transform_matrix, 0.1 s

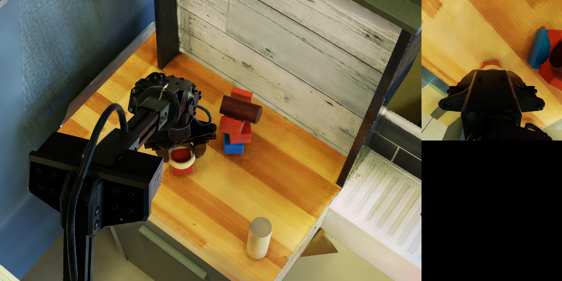R 323 145 48, 1 1 -100, 74 -67 0, 39. Camera 26 -154 895, 35 29 -89, 64 -77 0
matrix: 0.668 0.744 0.011 0.323 0.744 -0.668 0.011 0.145 0.016 0.001 -1.000 0.048; gripper: 0.039

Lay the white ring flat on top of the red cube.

matrix: 0.669 0.743 0.004 0.323 0.743 -0.669 0.011 0.145 0.011 -0.004 -1.000 0.046; gripper: 0.033
